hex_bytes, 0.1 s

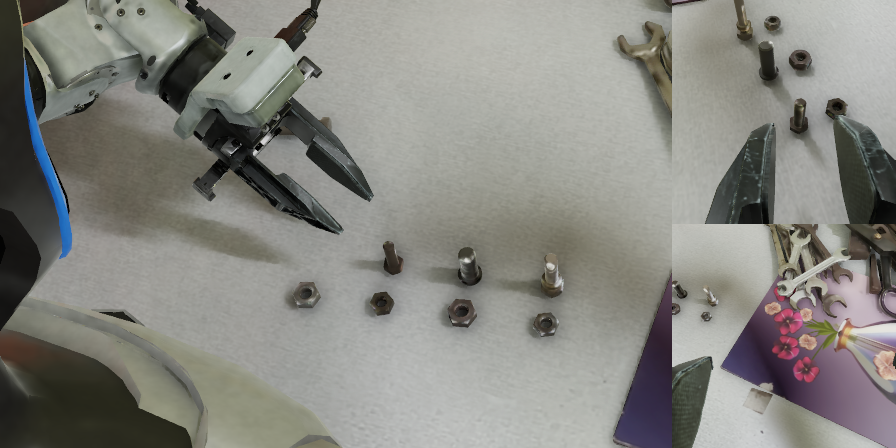R 136 508 190, -4 58 81, 100 2 3, 82. L -110 653 395, 69 45 -57, -64 1 -77, 23. Camera 701, -15 85 50, 98 17 0

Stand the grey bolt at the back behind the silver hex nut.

8008008008008008000007AD7A87738946D4731B42
